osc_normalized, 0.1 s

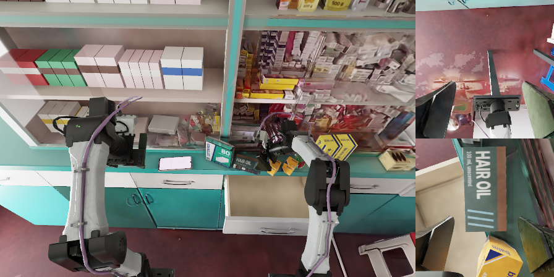R 479 -172 282, 22 69 -69, 95 -31 0, 86. L 276 314 510, 44 -2 -90, -2 -100 1, 87. Camera -100 46 1067, 67 3 -75, 4 -100 0

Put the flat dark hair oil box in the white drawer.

[0.021, 0.032, -0.052, 0.000, 0.000, 0.000, -1.00, 0.000, 0.000, 0.000, 0.000, 0.000, 0.000, -1.00]
